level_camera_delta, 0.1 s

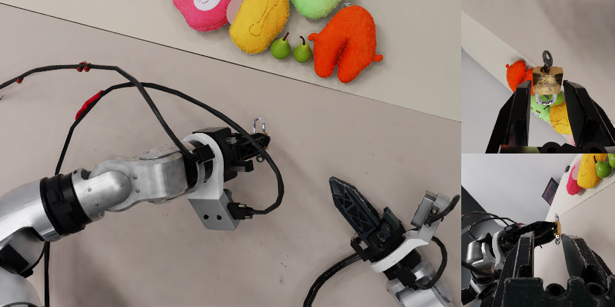R 128 751 134, -63 -10 77, 26 91 32, 23. L 31 775 196, 64 66 40, -75 64 17, 24. Camera 846, 0 97 22, 100 0 0

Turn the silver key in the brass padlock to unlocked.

R500500500500500500501 L484511505494512526476
